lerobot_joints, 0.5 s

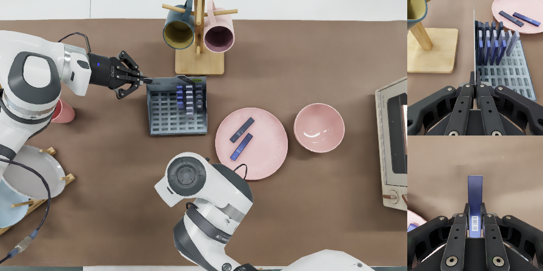R joints 20 19 26 -112 -11 129 -121, 428 25 45, 0 -2 -100, 10 100 -2, 18. L joints -1 29 -12 -91 -52 117 108, 681 155 130, 1 -77 -63, -100 -1 0, 3. Camera 439 -1 854, 12 0 -99, -1 -100 0
{"right_j1.pos": 19.8, "right_j2.pos": 19.3, "right_j3.pos": 25.9, "right_j4.pos": -111.7, "right_j5.pos": -11.4, "right_j6.pos": 128.8, "right_j7.pos": -120.9, "right_grip.pos": 20, "left_j1.pos": -1.4, "left_j2.pos": 29.4, "left_j3.pos": -12.1, "left_j4.pos": -91.3, "left_j5.pos": -52.0, "left_j6.pos": 116.8, "left_j7.pos": 108.1, "left_grip.pos": 4}

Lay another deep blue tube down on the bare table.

{"right_j1.pos": 20.4, "right_j2.pos": 23.0, "right_j3.pos": 25.4, "right_j4.pos": -110.2, "right_j5.pos": -12.7, "right_j6.pos": 131.5, "right_j7.pos": -121.8, "right_grip.pos": 0, "left_j1.pos": -1.3, "left_j2.pos": 29.8, "left_j3.pos": -11.8, "left_j4.pos": -90.8, "left_j5.pos": -51.2, "left_j6.pos": 116.1, "left_j7.pos": 107.6, "left_grip.pos": 0}
